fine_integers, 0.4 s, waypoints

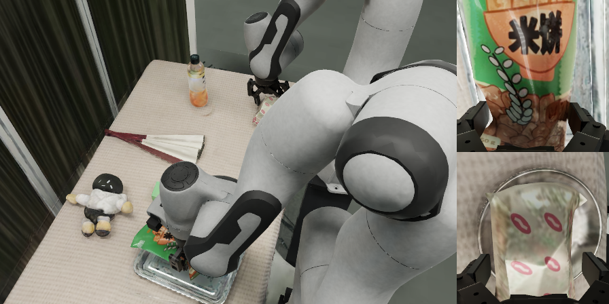R 258 -427 48, -22 1 -97, -97 6 23, 85. L 301 183 92, 0 0 -100, -20 -98 0, 74. Camera 93 534 987, 20 -59 -78, -95 -32 0
25800,-42657,4775,20414,-21652,-2467,8497,30148,18306,9221,-31241,3182,24,7399

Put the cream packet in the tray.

25903,-42662,3736,20509,-21727,-2385,8500,30141,18304,9219,-31242,3052,-68,7400
